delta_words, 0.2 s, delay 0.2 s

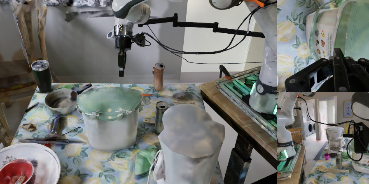R -75 776 1139, -5 74 -67, -2 -67 -74, 0. Camera 1010, 0 61 79, 100 0 0

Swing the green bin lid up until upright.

R left 29 down 15 away 8 tipnear 5 cw 1
